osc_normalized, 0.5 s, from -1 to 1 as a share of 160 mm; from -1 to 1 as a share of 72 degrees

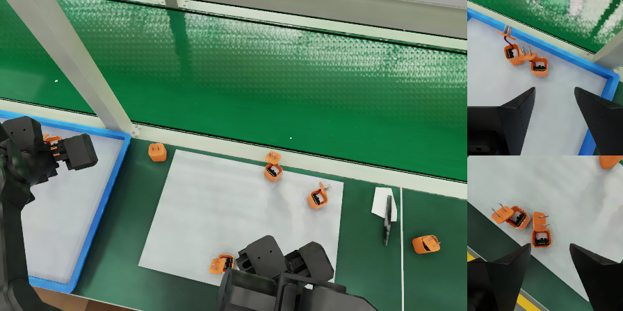R 235 136 78, 33 10 -94, 31 -95 1, 52. L 522 520 91, 57 9 -82, 14 -99 0, 53. Camera 218 196 681, 39 -6 -92, -15 -99 0

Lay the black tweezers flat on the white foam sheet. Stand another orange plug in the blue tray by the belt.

[0.092, -0.579, 0.232, -0.014, 0.104, -0.211, 0.21, -0.339, -0.805, 0.131, -0.006, -0.045, -0.279, -0.22]
